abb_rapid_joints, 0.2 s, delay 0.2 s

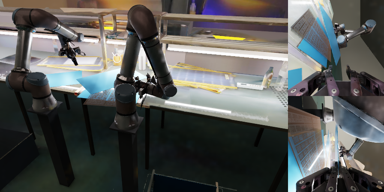R joints 27 -76 144 -66 -50 -91, 290 -196 119, 22 97 3, 0 -3 100, 4. L joints 95 -60 91 -47 -132 -86, 391 292 180, -65 -73 -21, -33 2 94, 45. Camera -898 -696 743, 83 26 -50, 31 -95 0
T_ROB_R: MoveAbsJ [27.5,-75.8,144.2,-65.9,-50.1,-90.6], vmax, fine, tool0;
T_ROB_R: g_MoveTo 3.7;
T_ROB_L: MoveAbsJ [95.4,-60.0,90.7,-47.0,-132.3,-85.6], vmax, fine, tool0;
T_ROB_L: g_MoveTo 45.3;

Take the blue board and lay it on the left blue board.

T_ROB_R: MoveAbsJ [64.7,-72.3,136.2,-59.3,-25.7,-93.3], vmax, fine, tool0;
T_ROB_R: g_MoveTo 0.0;
T_ROB_L: MoveAbsJ [102.2,-51.9,95.9,-43.8,-145.1,-89.1], vmax, fine, tool0;
T_ROB_L: g_MoveTo 45.5;
